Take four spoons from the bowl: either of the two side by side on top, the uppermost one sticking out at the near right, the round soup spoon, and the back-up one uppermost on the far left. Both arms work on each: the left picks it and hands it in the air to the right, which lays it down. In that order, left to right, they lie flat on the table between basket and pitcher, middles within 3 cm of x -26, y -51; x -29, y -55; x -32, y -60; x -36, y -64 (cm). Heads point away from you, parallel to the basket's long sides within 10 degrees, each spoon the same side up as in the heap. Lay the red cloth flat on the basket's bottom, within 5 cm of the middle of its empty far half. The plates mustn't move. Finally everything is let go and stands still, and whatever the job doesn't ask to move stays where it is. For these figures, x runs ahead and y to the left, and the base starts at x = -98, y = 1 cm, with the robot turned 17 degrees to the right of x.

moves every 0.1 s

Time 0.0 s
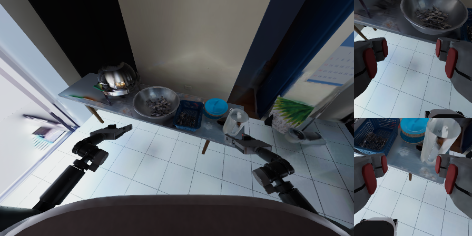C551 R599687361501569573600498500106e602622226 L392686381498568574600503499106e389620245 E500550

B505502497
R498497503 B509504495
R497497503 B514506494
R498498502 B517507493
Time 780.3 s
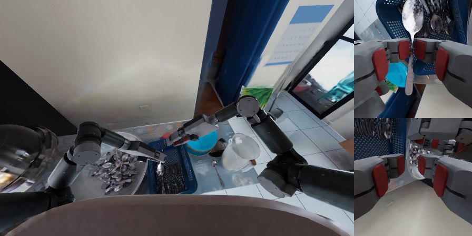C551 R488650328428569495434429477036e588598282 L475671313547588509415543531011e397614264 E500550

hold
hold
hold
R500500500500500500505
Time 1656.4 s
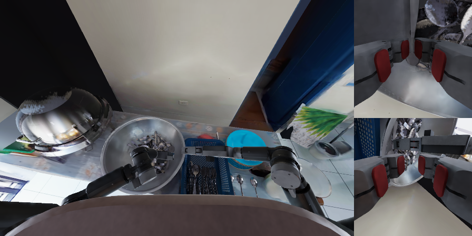C551 R511663319427562531432429481034e603627236 L485710330523592533404517520020e419621253 E500550

L500500500500500500505
hold
R500501500500500500505
R500500500
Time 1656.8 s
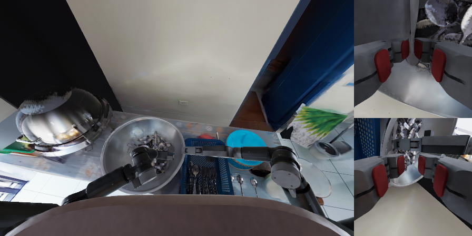C551 R511663319427562531432429481031e603627236 L485710330523592533404517520024e419621253 E500550

L500500500500500500506
hold
hold
hold
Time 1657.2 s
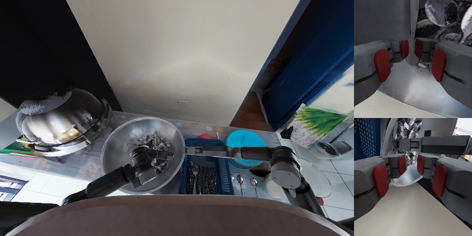C551 R511663319427562531432429481030e603627236 L485710330523592533404517520022e419621253 E500550

L500501500500500500506
R500501500500500500505
hold
L500500500500500500505
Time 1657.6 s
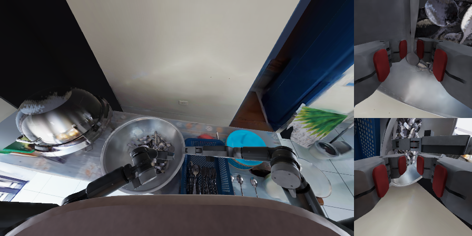C551 R511663319427562531432429481028e603627236 L485710330523592533404517520026e419621253 E500550

R500500500500500500505
hold
hold
R500500500500500500505 L500500500500500500507
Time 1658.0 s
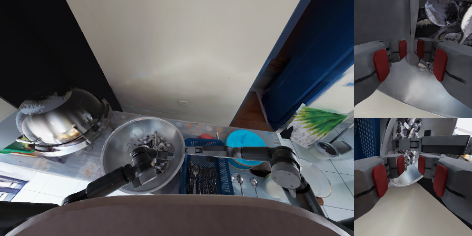C551 R511663319427562531432429481034e603627236 L485710330523592533404517520028e419621253 E500550

hold
hold
R500500500500500500506
hold
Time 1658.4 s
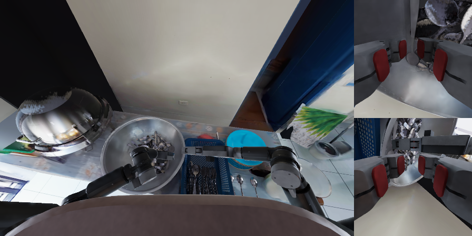C551 R511663319427562531432429481032e603627236 L485710330523592533404517520027e419621253 E500550

hold
hold
L500500500500500500507
L500501500500500500495
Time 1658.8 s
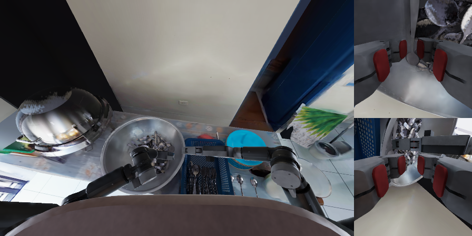C551 R511663319427562531432429481030e603627236 L485710330523592533404517520022e419621253 E500550

L500502500500500500495
L501502501
L501503501
L500502501
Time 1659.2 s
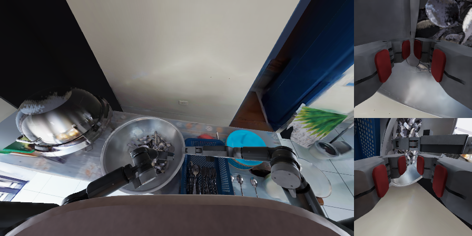C551 R511663319427562531432429481032e603627236 L485711330523592533404517521018e419621253 E500550

R500500500500500500506 L500502501
L500502501
L500502501
R500500500500501500507 L501502501
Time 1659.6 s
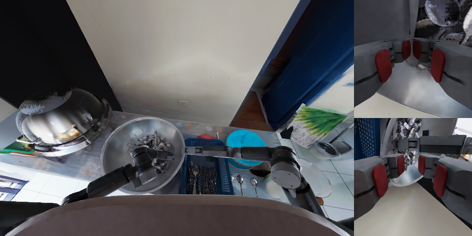C551 R511663319428562531432429481034e603627236 L485712331523592533404517521019e420621254 E500550

L501502500500500500505
L500502500
R500500500500500500506 L500502501
L501503501
